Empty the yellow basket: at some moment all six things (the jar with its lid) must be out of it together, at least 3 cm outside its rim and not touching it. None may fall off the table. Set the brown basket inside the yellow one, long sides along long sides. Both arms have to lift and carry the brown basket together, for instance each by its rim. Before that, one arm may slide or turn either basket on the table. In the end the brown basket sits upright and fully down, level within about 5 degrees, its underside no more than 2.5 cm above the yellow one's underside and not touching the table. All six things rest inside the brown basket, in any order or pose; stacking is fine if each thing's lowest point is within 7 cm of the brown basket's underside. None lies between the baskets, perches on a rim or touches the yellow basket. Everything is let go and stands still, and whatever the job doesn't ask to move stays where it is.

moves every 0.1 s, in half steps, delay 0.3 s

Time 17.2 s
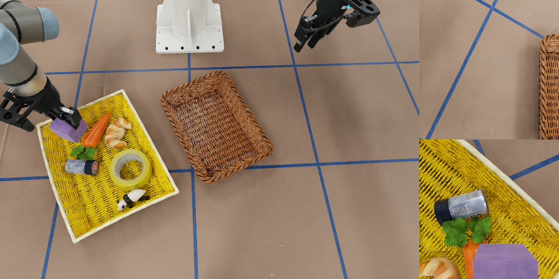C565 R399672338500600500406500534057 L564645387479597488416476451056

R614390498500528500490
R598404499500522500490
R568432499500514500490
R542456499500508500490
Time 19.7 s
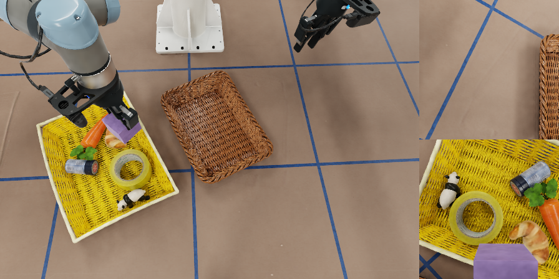C565 R446656329500600500422499563057 L564645387479597488416476451056

R744560503500534500490
R696546507500528500490
R703540520498530500490
R700534532498530500490
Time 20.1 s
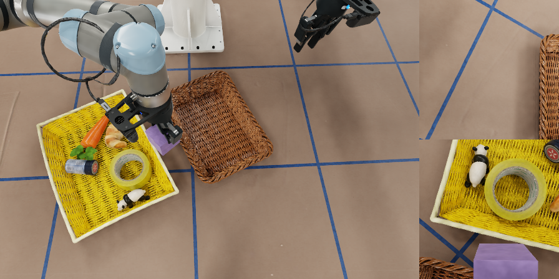C565 R472664325499600501431499572057 L564645387479597488416476451056

R708530542498530500490
R703522550500530500490
R683516553500526498490
R651510548500522498490
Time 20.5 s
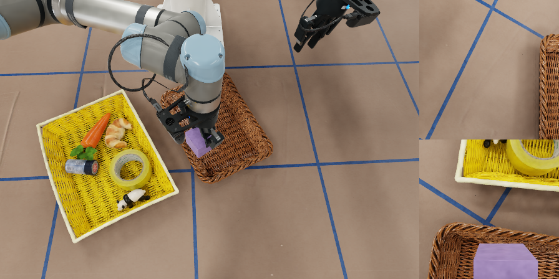C565 R497669327499600500441499580057 L564645387479597488416476451056

R612504540500516498490
R572502527500512500490
R543500517500506500490
R523500512
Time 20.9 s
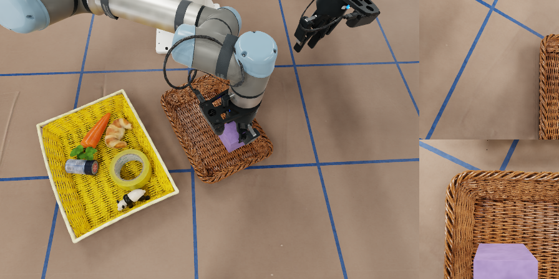C565 R519672332500600500450500587057 L564645387479597488416476451056

R514500507
R508500507
R506500504
R504500504
